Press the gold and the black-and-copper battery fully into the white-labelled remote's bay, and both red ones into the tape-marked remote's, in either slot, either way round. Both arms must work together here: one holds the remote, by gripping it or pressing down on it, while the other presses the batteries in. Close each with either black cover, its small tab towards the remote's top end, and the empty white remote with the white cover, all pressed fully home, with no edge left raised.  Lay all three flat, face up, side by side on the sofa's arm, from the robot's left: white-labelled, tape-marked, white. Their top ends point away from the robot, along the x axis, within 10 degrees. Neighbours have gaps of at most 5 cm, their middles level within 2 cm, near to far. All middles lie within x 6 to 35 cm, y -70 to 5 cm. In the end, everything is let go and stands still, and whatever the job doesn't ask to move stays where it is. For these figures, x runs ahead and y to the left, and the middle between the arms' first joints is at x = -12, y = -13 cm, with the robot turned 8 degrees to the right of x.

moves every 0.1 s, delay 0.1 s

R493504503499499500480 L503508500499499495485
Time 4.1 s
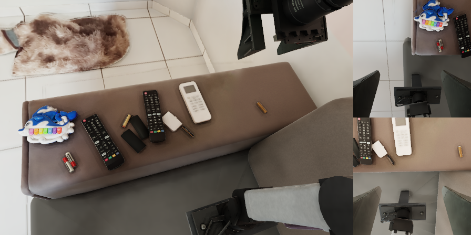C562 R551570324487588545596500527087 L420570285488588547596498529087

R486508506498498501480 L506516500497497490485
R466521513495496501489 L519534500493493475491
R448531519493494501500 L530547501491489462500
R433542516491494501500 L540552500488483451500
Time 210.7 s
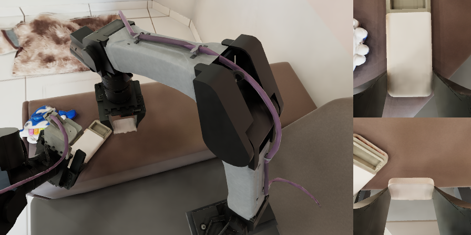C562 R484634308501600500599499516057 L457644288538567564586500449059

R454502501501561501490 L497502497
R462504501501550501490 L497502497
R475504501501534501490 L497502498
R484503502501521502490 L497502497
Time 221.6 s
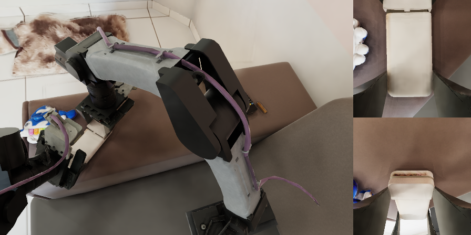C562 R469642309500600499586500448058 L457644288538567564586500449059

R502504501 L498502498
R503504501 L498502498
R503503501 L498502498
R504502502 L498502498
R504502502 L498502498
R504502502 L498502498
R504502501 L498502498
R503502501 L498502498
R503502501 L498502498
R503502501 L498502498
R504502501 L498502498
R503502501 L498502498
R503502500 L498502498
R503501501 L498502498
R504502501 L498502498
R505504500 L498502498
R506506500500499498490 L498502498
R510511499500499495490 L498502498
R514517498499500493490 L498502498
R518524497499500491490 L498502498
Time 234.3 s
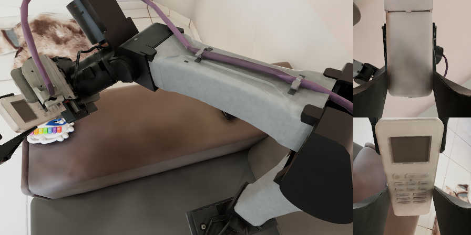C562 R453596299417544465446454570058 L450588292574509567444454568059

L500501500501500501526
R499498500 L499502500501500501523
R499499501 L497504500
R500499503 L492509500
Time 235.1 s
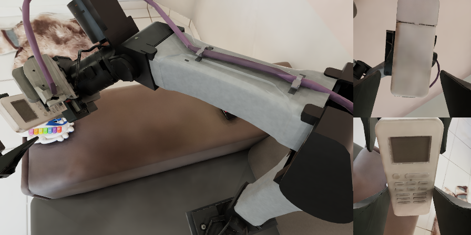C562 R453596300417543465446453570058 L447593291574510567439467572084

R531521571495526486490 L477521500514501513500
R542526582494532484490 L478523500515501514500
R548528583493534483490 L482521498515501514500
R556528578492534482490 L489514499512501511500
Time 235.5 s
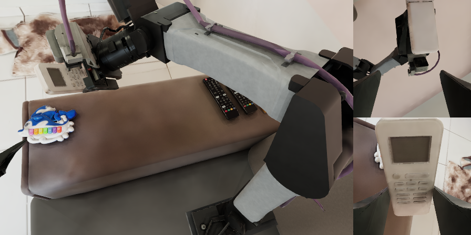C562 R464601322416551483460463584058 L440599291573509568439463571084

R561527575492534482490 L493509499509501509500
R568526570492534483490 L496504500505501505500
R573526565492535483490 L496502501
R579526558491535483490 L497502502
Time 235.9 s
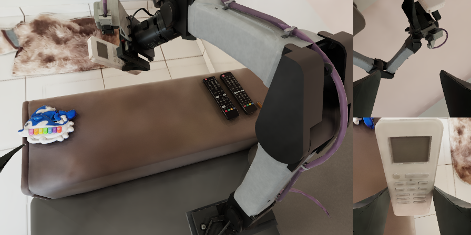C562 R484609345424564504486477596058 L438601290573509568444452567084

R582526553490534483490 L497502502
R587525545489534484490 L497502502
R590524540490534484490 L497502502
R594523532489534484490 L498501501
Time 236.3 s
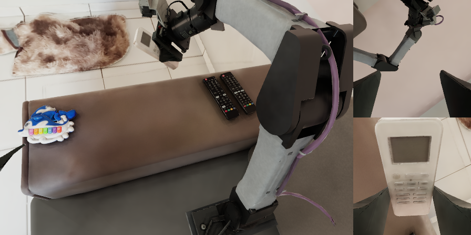C562 R511616361439576520517489598058 L438601291573509568444451567084

R595523526489534484490
R598522518488534485490
R599522511487534485490
R600521503487533485490
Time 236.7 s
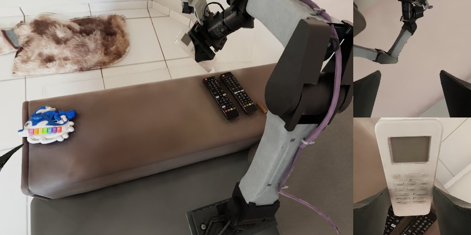C562 R541622369457586527548497587058 L437602291573509568444452567084

R600520497486533485490
R599519487485533485490
R599518482485533485490
R590519477486530486490
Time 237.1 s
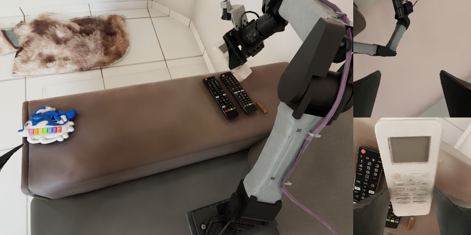C562 R573628367476594524574502567058 L437602291573509568444452567084

R581520474487527487490
R556525479490520490490
R536530484492513492490
R518531488494508494490
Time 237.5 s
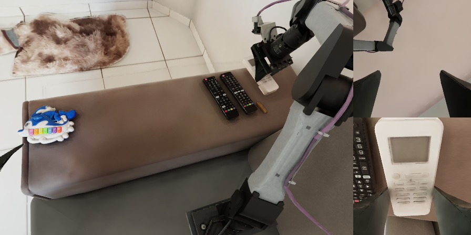C562 R596633361489598518589501546058 L437602291573509568444452567084

R507532489494505496490
R504530487493504497490
R503527488493503497490
R503522489494503497490
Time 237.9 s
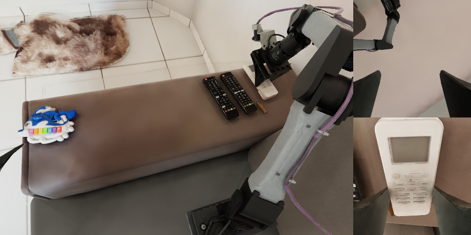C562 R598640360491598517590501543058 L437602291573509568444452567084

R503518489495503497490
R503515490495503497490
R503513490495503497490
R504511490496503497490
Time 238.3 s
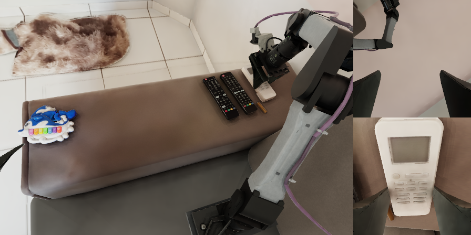C562 R598642360491598516590501543058 L437602291573509568444452567084

R504511490496503497490
R503511490495503497490
R503511490495503497490
R503511490496502497490
R502510491496502498490
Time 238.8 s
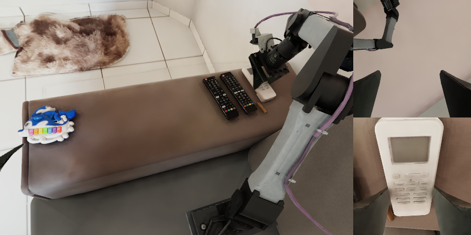C562 R599643360493598516591500542058 L437602291573509568444452567084

R501508491496501499490
R500508492496501501490
R500508492496501501490
R501507492497501501518
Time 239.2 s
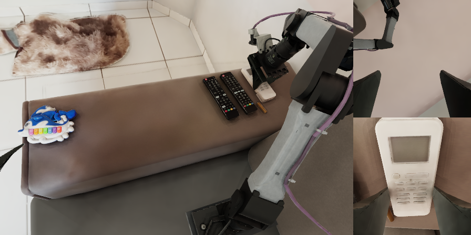C562 R599643360495599515591498542058 L437602291573509568444452567084

R501506493497501501518
R501501494497501500516
R502490499
R502472502
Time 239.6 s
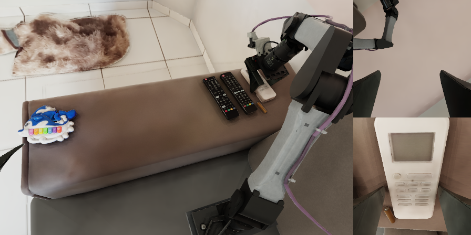C562 R598645358494599512591501542075 L437602291573509568444452567084

R503457505503500499500
R499445511508500499500
R492439510511500500500
R475425503518500503500
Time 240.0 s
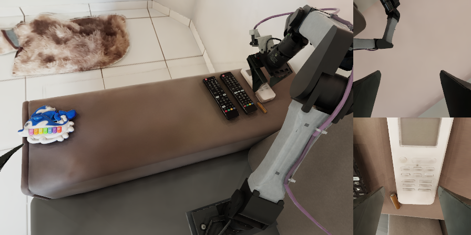C562 R598639355492599507591504541075 L437602291573509568444452567084

R462410500526500505500
R447404493529499509500
R438408490530498511500
R448432490523499511500
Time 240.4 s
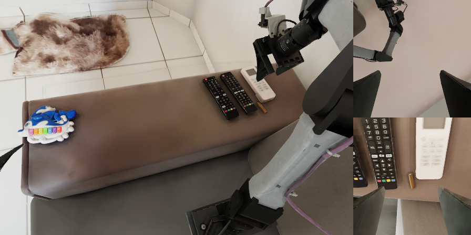C562 R588617352490596527591498540075 L437602291573509568444452567084

R460452492516499510500
R476472498509499507500
R485483500506499505500
R489484501505499503500
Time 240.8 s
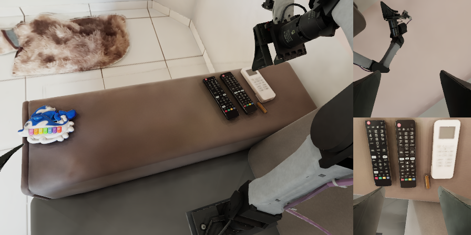C562 R579606349484591539592499540075 L437602291573509568444452567084

R490484502506498502500
R491483503506498502500
R491483502506498502500
R493484502506498501500
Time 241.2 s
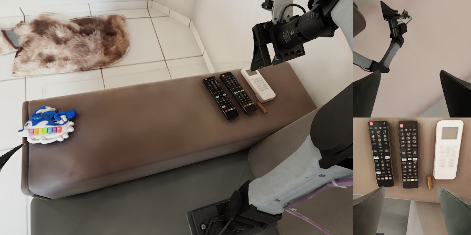C562 R577605349482590539592500540075 L437602291573509568444452567084

R495487502505499501500
R498493502
hold
hold
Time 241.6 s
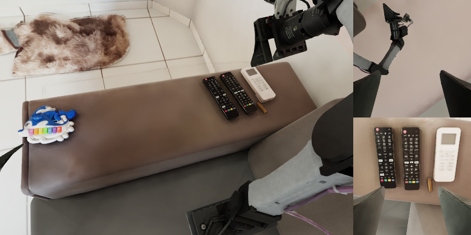C562 R576602350481588544591500541075 L437602291573509568444452567084

hold
hold
hold
hold
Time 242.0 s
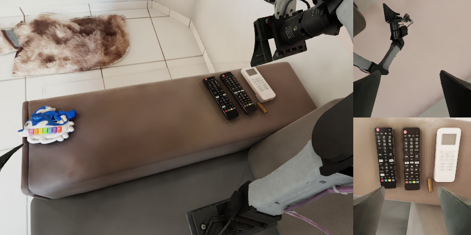C562 R576602350481588544591500541075 L437602291573509568444452567084

hold
hold
hold
hold
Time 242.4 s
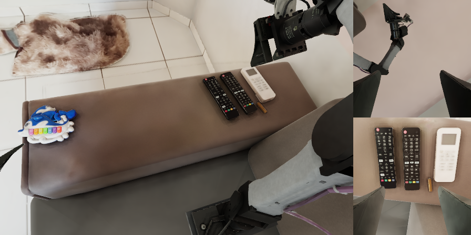C562 R576602350481588544591500541075 L437602291573509568444452567084

hold
hold
hold
hold
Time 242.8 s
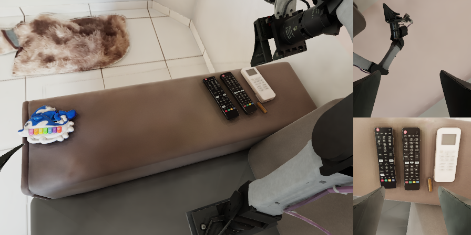C562 R576601350481588544591500541075 L437602291573509568444452567084

done
